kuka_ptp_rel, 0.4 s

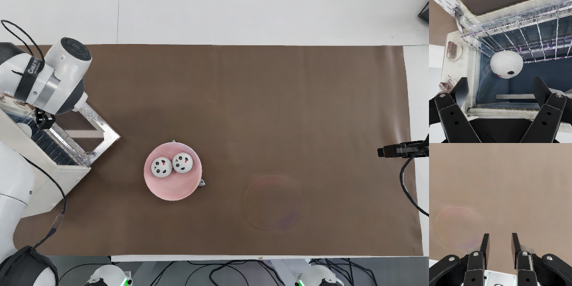R joints 74 -40 -61 -112 -26 93 17, 486 -433 309, -1 15 -99, 7 -99 -15, 29. L joints -9 34 2 -82 45 87 53, 618 571 156, -32 74 -58, -92 -40 0, 82. Camera 448 -7 879, 11 0 -99, 0 -100 0

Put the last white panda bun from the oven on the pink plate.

R: GRIP(29.1)
L: PTP_REL {A1 -0.23, A2 -7.44, A3 0.33, A4 -17.66, A5 9.82, A6 9.29, A7 -3.01}
L: GRIP(82.2)
